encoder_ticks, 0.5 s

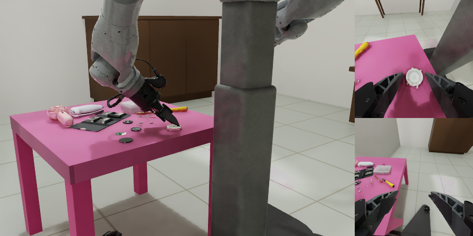R joints -139 -76 87 -108 8 4 -1, 244 -199 165, 78 13 -61, 16 -99 0, 79. L joints 91 -67 -63 -55 28 -29 -55, 186 93 23, -13 -70 -71, -98 17 0, 52. Camera -669 613 323, 81 -51 -28, -53 -85 0
466,1179,3033,819,2136,2089,2033,79,3085,1282,1337,1420,2368,1714,1418,52

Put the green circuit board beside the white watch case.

466,1179,3033,819,2136,2089,2033,79,3208,1294,1307,1175,2440,2069,1448,52
